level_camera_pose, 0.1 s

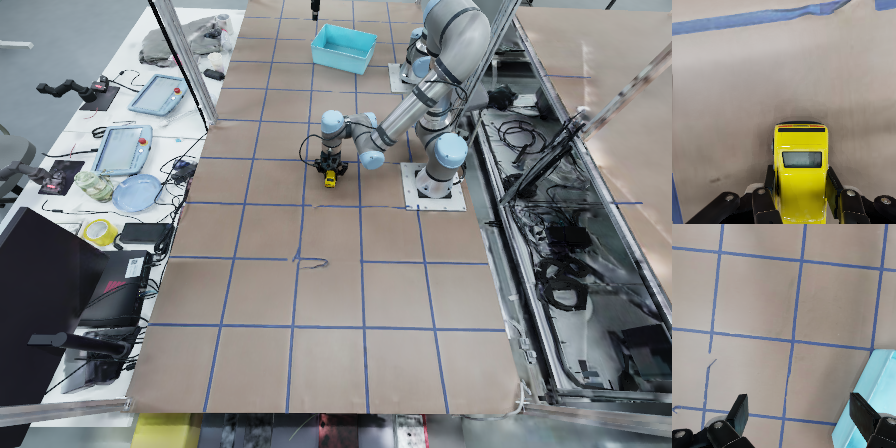R -74 646 1365, -9 100 -2, -11 1 99, 87. L 9 997 781, 0 100 0, -99 0 14, 44. Camera 1016, 3 88 48, 100 -3 0
R482662591491600498489501599087 L502749445500600500401500514044

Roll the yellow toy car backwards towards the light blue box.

L499749435500600500410500544004
